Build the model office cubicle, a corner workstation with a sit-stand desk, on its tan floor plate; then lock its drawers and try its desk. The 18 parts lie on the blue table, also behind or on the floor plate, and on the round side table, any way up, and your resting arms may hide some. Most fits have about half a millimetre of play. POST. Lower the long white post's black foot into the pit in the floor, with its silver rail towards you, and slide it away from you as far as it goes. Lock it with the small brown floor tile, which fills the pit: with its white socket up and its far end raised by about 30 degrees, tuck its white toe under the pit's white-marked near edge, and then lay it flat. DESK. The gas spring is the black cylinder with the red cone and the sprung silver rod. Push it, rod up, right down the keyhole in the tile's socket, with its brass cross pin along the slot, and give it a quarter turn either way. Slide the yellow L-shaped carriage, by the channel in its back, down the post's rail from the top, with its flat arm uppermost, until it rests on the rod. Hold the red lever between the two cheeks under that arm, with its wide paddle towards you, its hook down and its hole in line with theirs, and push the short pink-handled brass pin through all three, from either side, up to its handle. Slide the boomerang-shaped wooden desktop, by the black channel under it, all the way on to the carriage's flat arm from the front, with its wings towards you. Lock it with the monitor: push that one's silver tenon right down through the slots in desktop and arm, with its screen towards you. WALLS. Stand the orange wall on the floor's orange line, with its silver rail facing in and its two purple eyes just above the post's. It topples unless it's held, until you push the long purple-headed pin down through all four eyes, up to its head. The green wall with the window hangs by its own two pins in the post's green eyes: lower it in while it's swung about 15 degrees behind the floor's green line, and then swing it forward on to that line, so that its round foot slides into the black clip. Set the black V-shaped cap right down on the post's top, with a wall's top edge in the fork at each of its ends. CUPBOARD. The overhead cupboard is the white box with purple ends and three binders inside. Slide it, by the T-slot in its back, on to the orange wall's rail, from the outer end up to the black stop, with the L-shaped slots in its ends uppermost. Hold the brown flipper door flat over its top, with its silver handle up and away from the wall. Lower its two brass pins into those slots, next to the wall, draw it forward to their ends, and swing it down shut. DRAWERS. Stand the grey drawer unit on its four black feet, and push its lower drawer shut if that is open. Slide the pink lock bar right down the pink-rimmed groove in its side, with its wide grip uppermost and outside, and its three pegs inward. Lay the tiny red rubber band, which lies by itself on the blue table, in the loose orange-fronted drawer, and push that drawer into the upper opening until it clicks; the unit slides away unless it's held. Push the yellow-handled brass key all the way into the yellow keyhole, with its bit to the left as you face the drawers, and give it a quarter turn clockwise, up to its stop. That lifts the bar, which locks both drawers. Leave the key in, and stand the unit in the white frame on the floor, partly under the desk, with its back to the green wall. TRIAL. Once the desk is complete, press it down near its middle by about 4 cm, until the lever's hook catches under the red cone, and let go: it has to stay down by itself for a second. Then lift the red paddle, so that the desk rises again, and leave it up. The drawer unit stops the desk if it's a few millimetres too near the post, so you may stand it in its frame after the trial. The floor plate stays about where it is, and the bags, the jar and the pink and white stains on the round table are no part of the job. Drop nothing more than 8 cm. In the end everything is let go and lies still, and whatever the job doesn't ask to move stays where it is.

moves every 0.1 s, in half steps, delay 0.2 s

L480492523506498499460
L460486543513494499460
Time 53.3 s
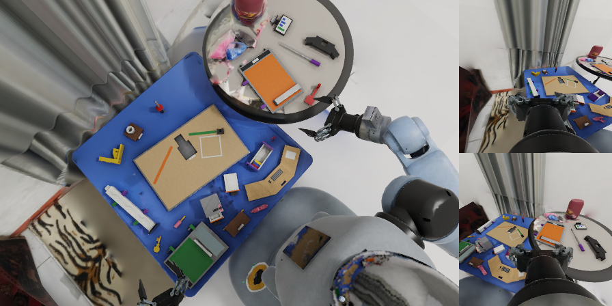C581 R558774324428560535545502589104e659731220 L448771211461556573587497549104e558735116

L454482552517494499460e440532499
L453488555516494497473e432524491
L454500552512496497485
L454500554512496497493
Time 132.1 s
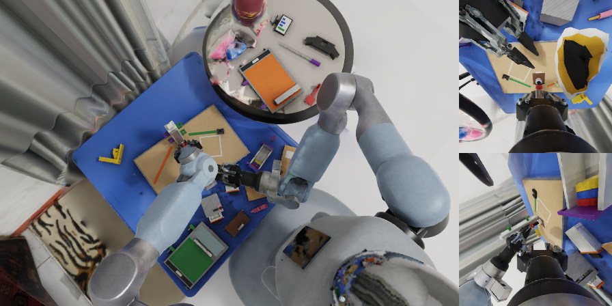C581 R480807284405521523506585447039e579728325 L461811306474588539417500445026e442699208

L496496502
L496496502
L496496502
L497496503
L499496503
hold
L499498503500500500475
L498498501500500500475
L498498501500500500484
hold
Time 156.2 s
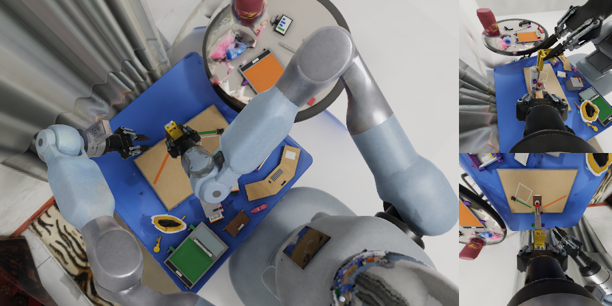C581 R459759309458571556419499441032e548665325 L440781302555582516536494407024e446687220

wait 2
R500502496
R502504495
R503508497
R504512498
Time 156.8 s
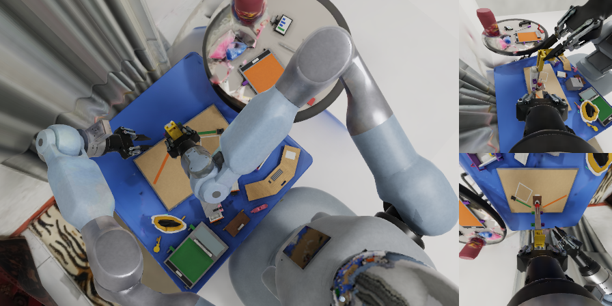C581 R459759309458571556419499441032e547664324 L440781302555582516536494407024e447687220

R501510497
R499504498
hold
hold
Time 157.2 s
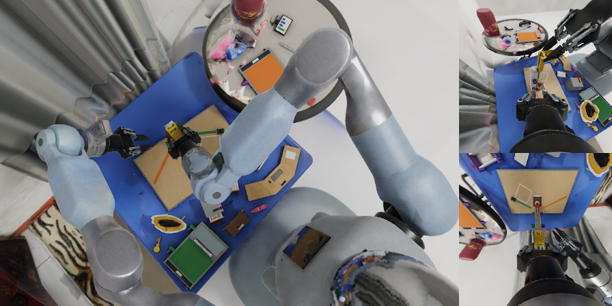C581 R459760309458571556419499441032e547665324 L440781302555582516536494407024e447687220

hold
R500504500
R502508499
R502510499
R500512500
R498512501
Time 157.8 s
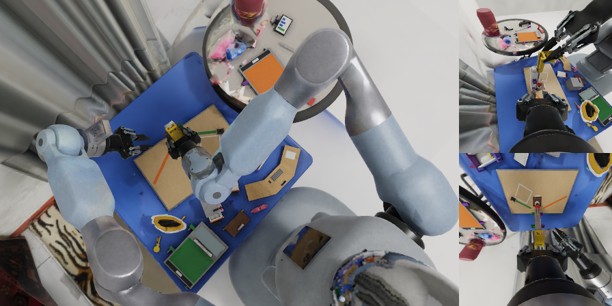C581 R459761309458571556419499441032e547665324 L440781302555582516536494407024e447687220

R501510502
R500506500
hold
hold
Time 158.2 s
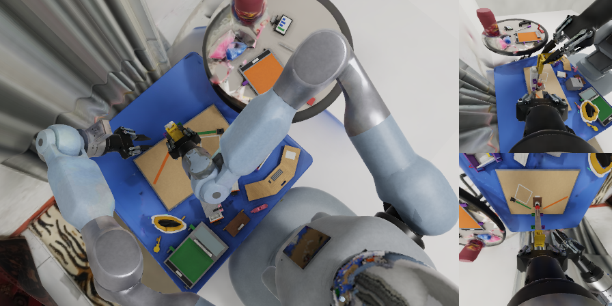C581 R459763309458571556419499441032e546666324 L440781302555582516536494407024e447687220

hold
R500502500497500499490
hold
R503528501
R502554499
R504570500
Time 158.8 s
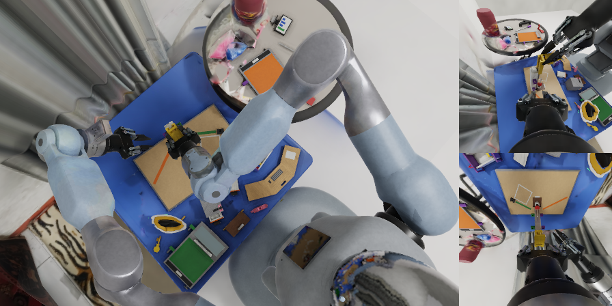C581 R459764309458572556420499441032e546668324 L440781302555582516536494407024e447687220

R502570499
R502570499e495564503
R502570499e499572503
R504566498
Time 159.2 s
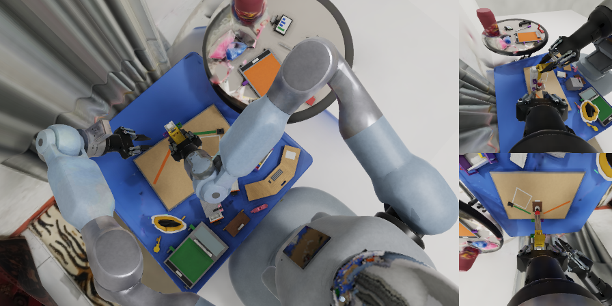C581 R459777309458571556420499441032e543675323 L440781302555582516536494407024e447687220

R502554499
R502542499
R502524499e511540504
R500520500e514544507
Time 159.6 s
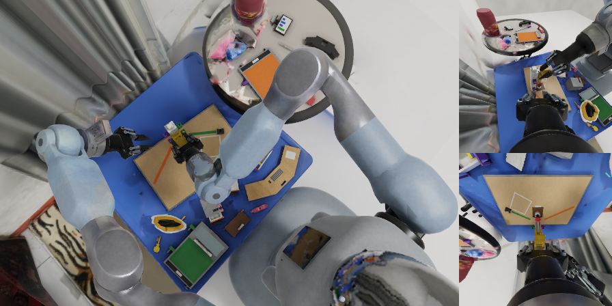C581 R459789309458572556419499441032e543686323 L440781302555582516536494407024e447687220

R502522499
R502520499
R500516500
R500516500e510530502
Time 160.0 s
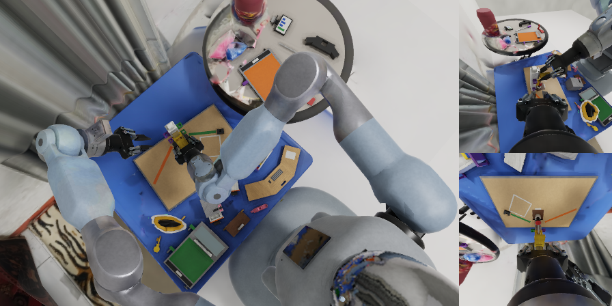C581 R459793309458572556419499441032e544693324 L440781302555582516536494407024e447687220

R500514500e512534503
R502514499
R500512500
R500510500
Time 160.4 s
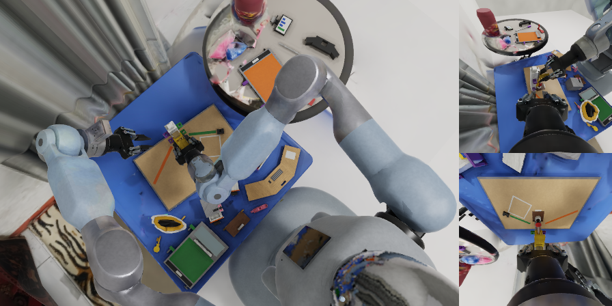C581 R459796309458572556420499441032e545697324 L440781302555582516536494407024e447687220

R500504500e507516501
Re507514501
R501504497
hold
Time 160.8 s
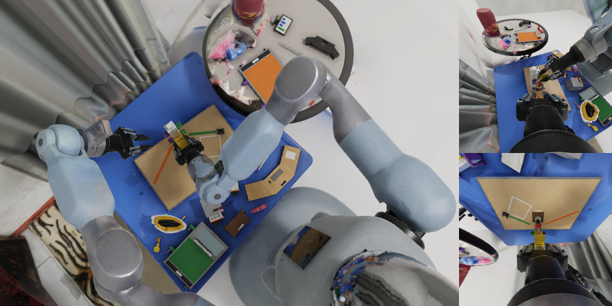C581 R459797309458572556420499441032e546699324 L440781302555582516536494407024e447687220

hold
R502502499499500498514
R502502499499500498509
R502502499499500498507
hold
